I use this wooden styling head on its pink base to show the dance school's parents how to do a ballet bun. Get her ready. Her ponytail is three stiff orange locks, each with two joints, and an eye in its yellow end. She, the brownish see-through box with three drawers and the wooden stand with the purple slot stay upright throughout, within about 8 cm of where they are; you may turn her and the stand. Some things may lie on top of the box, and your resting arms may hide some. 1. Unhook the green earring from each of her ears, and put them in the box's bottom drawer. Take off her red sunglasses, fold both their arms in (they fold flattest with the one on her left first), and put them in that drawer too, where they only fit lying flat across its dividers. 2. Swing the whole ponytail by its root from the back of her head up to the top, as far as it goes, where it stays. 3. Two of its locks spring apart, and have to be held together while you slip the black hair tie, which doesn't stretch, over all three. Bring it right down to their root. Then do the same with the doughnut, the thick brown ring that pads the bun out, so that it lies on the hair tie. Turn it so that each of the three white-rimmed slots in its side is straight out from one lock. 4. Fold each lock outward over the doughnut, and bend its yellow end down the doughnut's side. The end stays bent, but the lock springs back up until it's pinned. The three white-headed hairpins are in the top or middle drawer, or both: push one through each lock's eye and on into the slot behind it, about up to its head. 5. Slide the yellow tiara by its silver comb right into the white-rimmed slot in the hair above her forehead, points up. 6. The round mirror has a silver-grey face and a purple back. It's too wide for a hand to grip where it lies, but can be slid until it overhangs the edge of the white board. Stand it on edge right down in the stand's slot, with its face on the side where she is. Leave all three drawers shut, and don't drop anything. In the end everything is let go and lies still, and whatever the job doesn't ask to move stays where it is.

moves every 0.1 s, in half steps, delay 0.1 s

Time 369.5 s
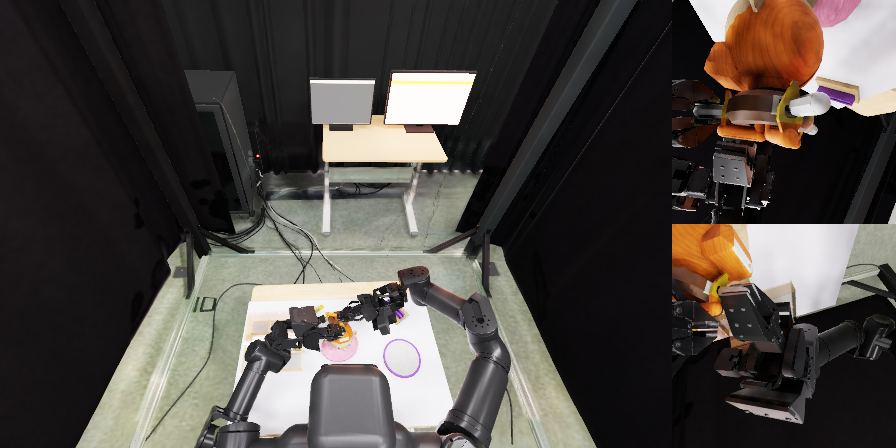C547 R510750367410541482456415528000e607696329 L515754356596523517513412546011e428762275

L500500506
L498500504
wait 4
R501490504
R499482508
R505476512
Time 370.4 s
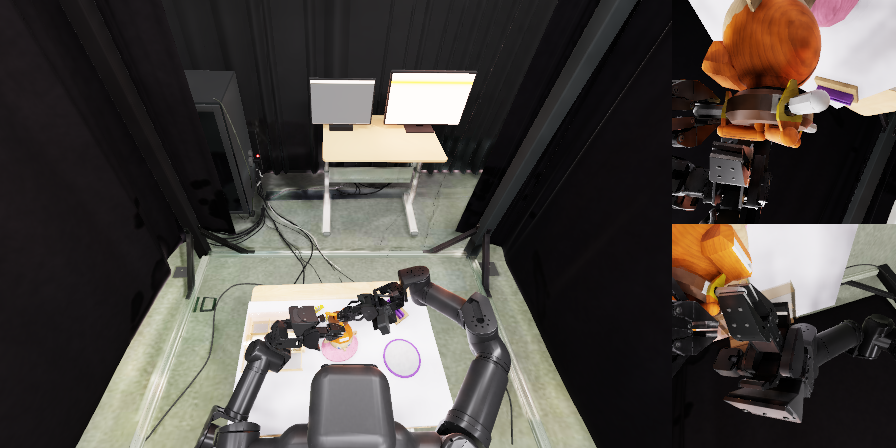C547 R510749367411541482455415529000e607695329 L514754357596523517513413547011e428762275

R509476511
R508486509
R505494506
R503498503
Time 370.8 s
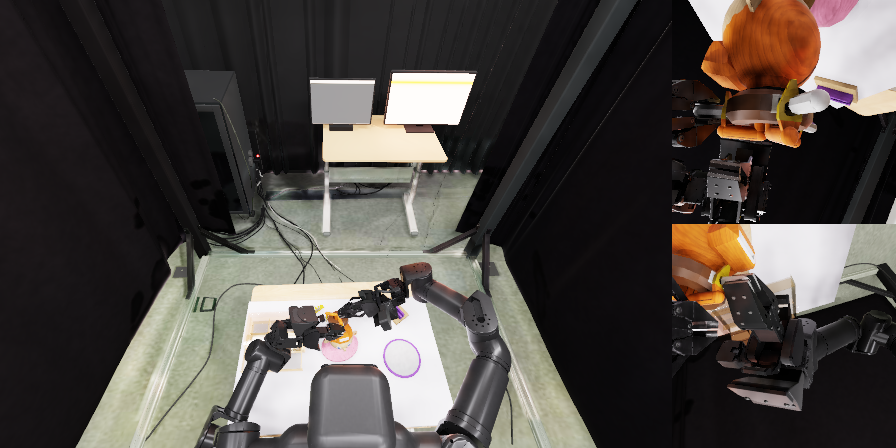C547 R510745368411541482455415528000e607694329 L514754357596523517513413547011e428762275

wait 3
R509492505 L500500500500500500516
R515484508 L500500500500500500516
R519480513 L502500499500502500514
R520480512 L503500497500502500505
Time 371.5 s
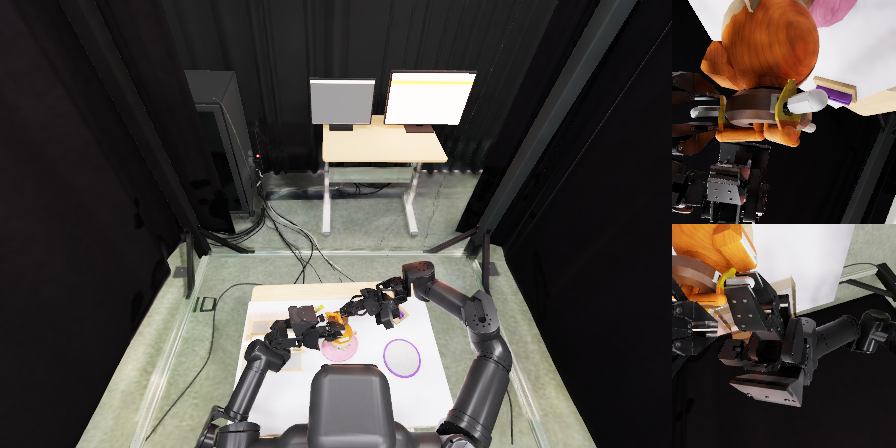C547 R512743369411541482455415528000e607693329 L514754357596523517513413547023e428762275

R521484509 L494496492
R516488507 L483492489
R514490507 L475492489
R512490505 L477492491e496502485
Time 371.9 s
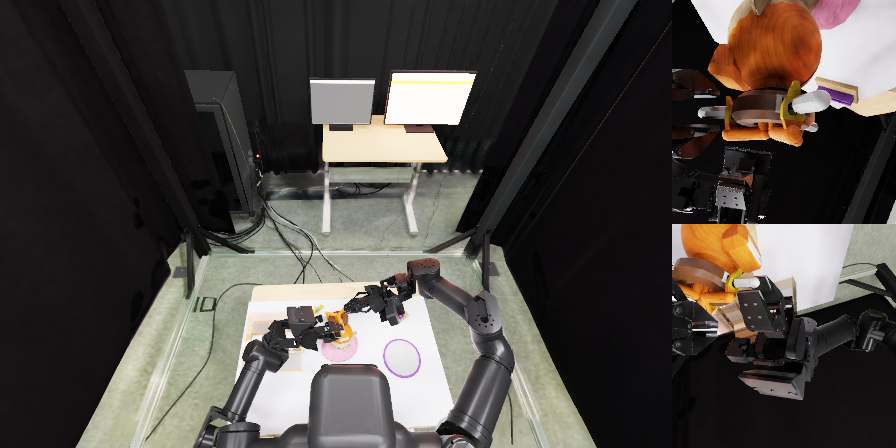C547 R516740370411541482455415528000e608692328 L512753356596523516513413547026e427762275

R509494505 L486496493e504504489
R505496503 L489492493
R505498503 L487492490
R507496502 L484492490
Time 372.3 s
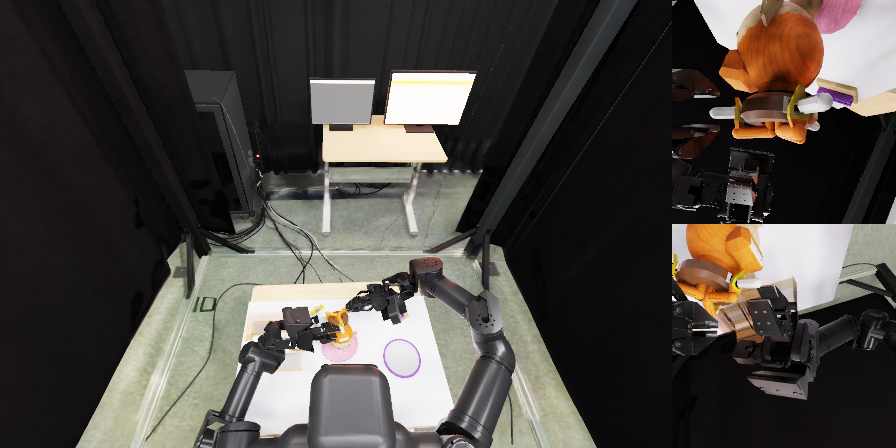C547 R517739371411541482455415528000e608692328 L509752355596523516513413547026e426762273

R507496502 L485494492
R504496502 L488494492
R504498502 L489496493
R504498502 L491496495e506504492
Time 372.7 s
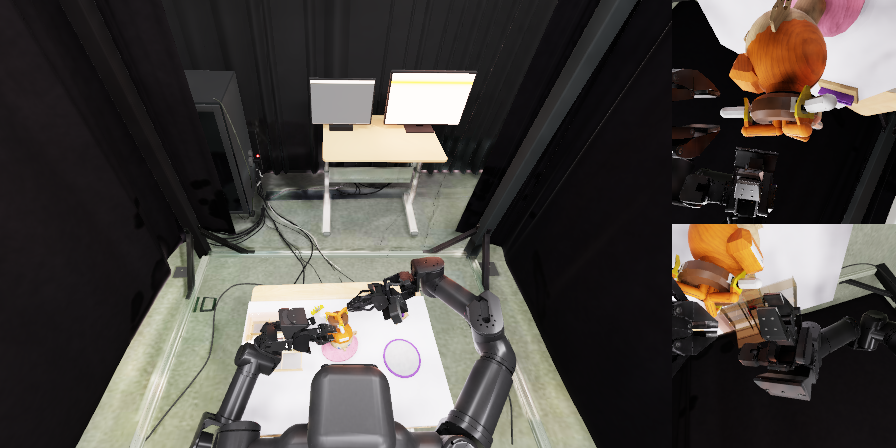C547 R518739371411541482455415528000e609691328 L506751353596523516513413547026e424762271

R505498503 L491496495e508504491
R504498502 L492492494
R503498503 L493494495
L493496495
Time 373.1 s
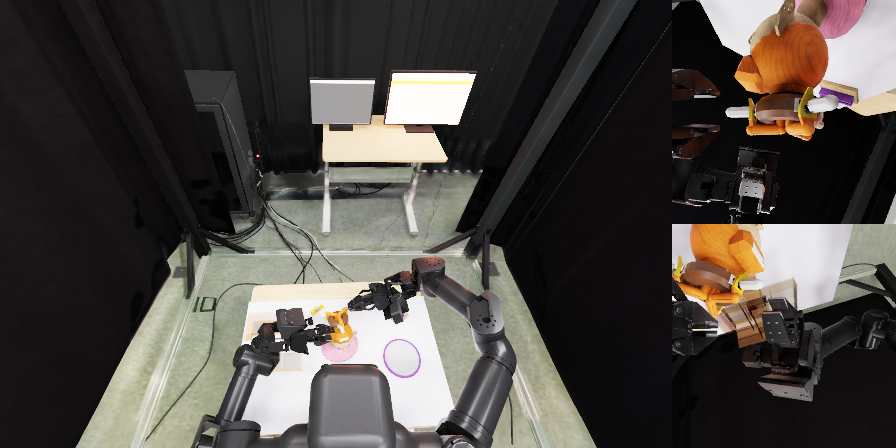C547 R519738371411541482456415528000e609691328 L505750352596523517513413547026e425762270

R501498502 L493498495
R503498500 L493498495
L495498497
L495496497
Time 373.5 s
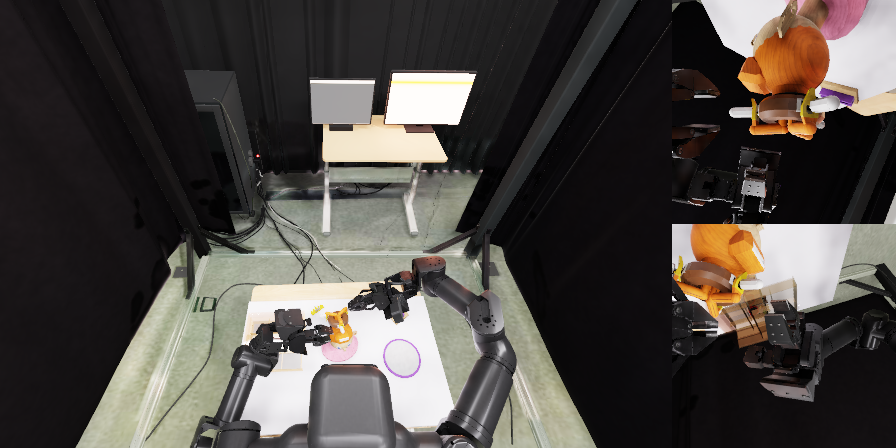C547 R519738372411541482455415528000e609691328 L504750352596523517513413547026e424762269

R503498503 L493498495e509506495
R504498502 L493498495e510506494
L497496497
L496494495
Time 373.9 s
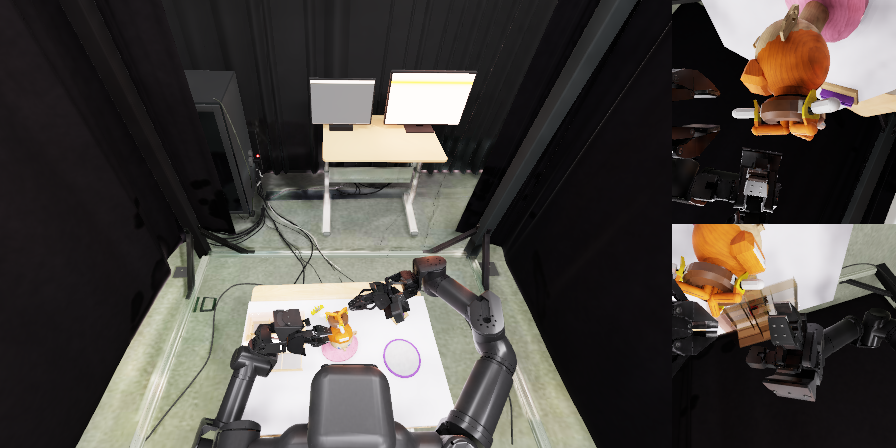C547 R519738372410541482456415528000e609691328 L502750351596524517514413547026e425762268

R502498499 L496496495
R503498500 L495498497
L495498497
L496498498
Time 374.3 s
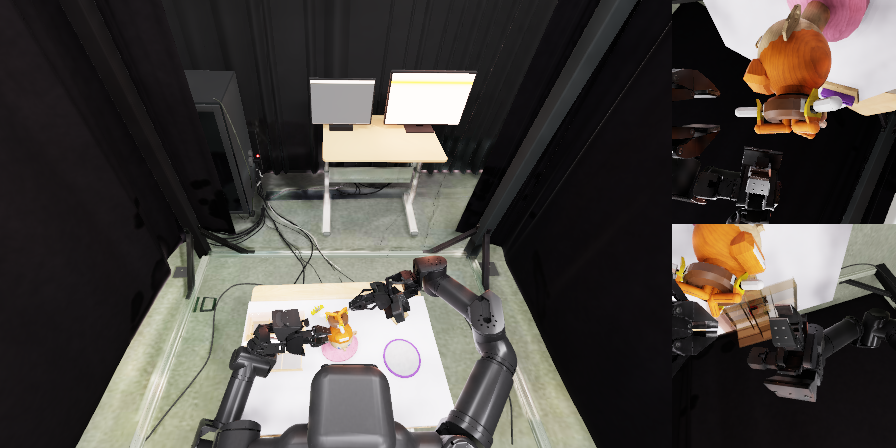C547 R520738372410541482456415528000e609691328 L502749350596523517513413547026e425762268

hold
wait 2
L486510496501498507500e489496491
L454538486502492524500e466486469
L410570471503488547500e437470441
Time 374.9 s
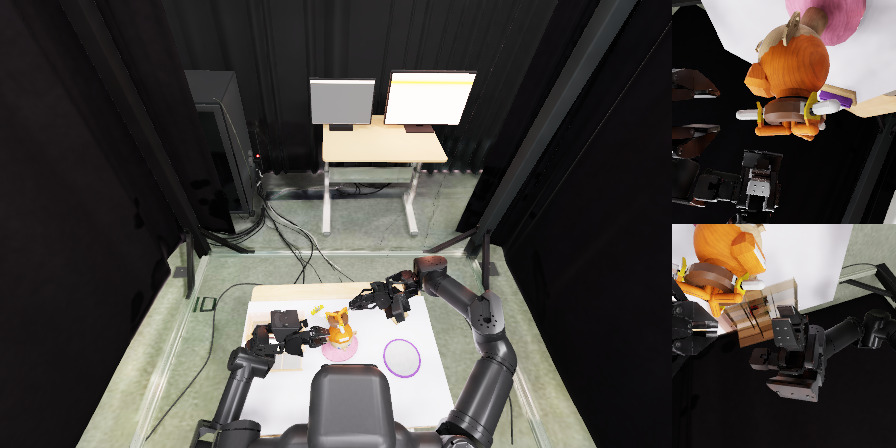C547 R520738372410541482456415528000e609691328 L499751350594528518517413546026e422761265

L372586453504486567500e410446421
L348584437508488584500e395418413
L343566425512498595500e391392420
L355536424514510601500e394370443
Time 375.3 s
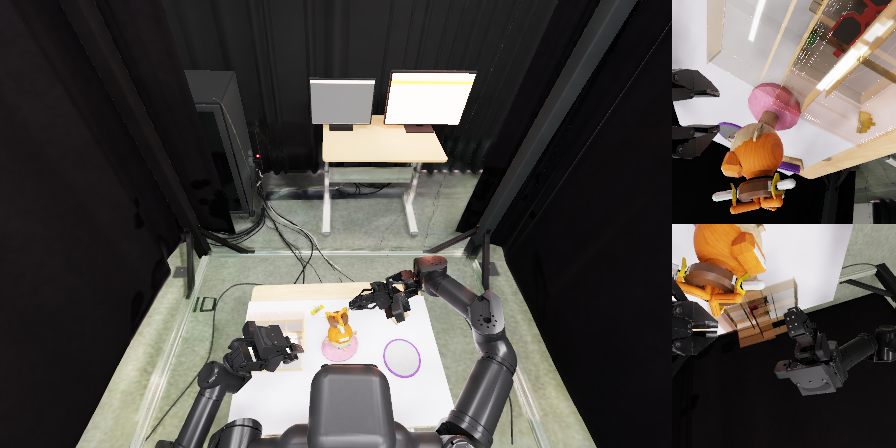C547 R520738372410541482456415528000e609691328 L472768340566570527555430546026e404748252

L380506431518520600500e407358471
L418480443523532590500e425360498
L459466454523540574500e443376522
L492464465522540557500e460398536
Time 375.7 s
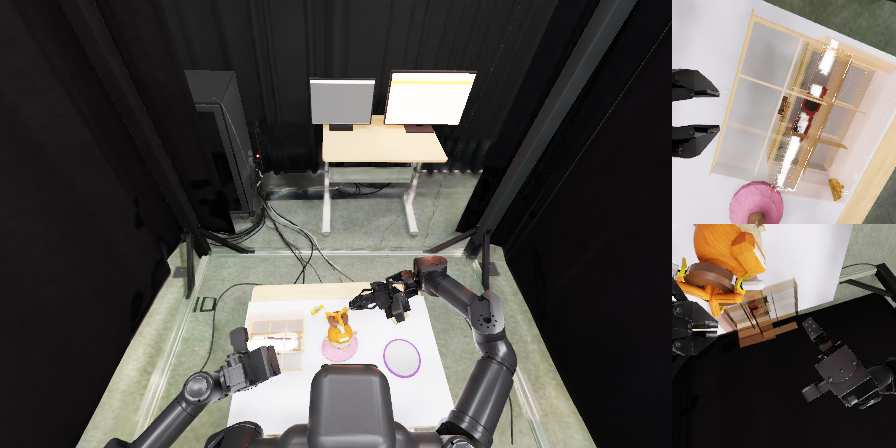C547 R520738372410541482456415528000e609691328 L449769328513593534594477526026e387722247

L509470474518534540500e475426539
L513480484510522521500e488458529
L508492494504510507500e496486514
hold
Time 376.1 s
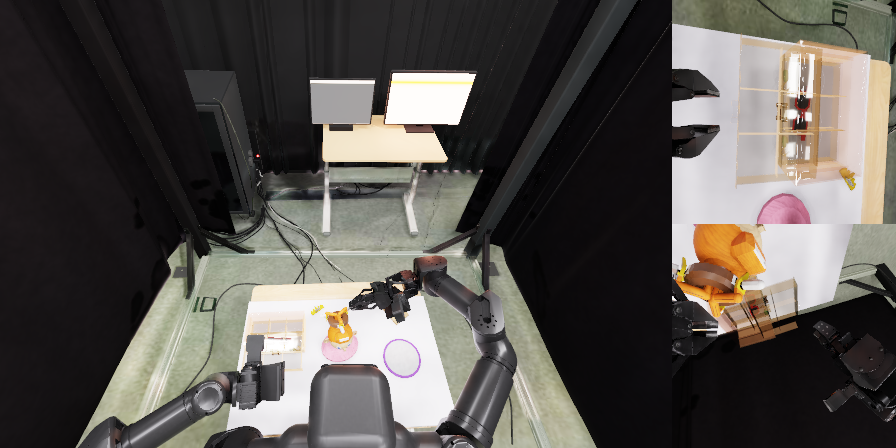C547 R520738372410541482456415528000e609691328 L450764323498591542600499506026e382708253

hold
hold
hold
R500500500500498500540 L500512500498500501516
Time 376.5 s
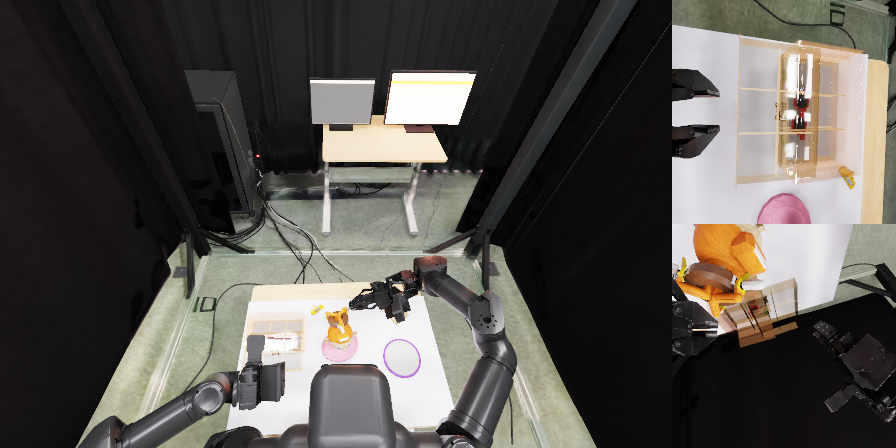C547 R520738372410541482456415528000e609691328 L450763323498591542600500505026e382707253

R500500500500498500540 L500524500500500500516
R498500501500500500540 L500532497500500500512
R500500500500500500540 L499532496
R500500500500500500540 L500532497
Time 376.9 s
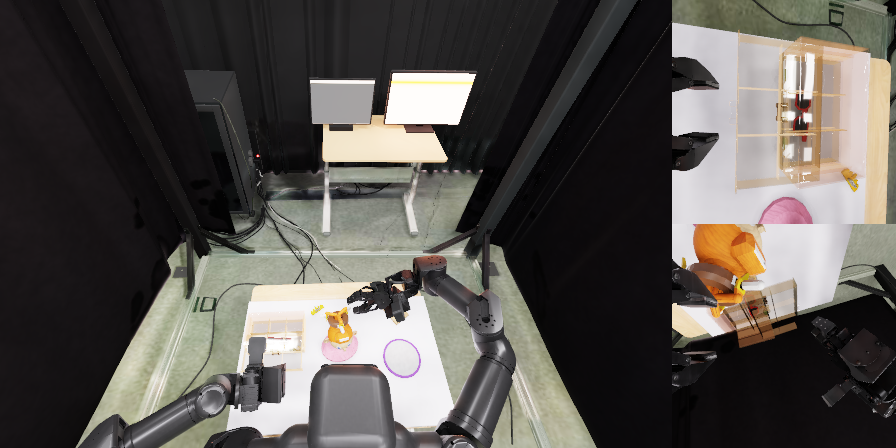C547 R520738372411541482455415528046e608691328 L450768324498590543600500505041e381707254

R500498500500500500533 L500532497
R500498500500500500517 L500532497
R500500500500500500506 L500524497
L500524500497500500514
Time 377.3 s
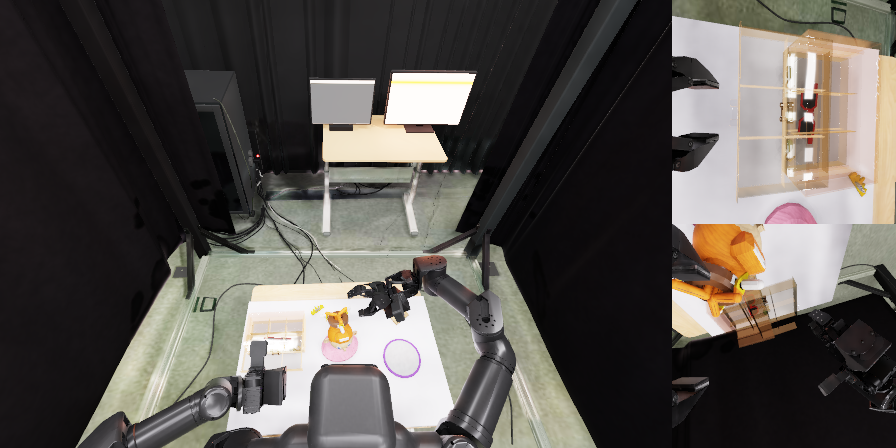C547 R520738372411541482455415528084e608691328 L450773323498590543600500505042e381707255

L501528502499500498514
L498532501499498498510
L497532500
L498532501
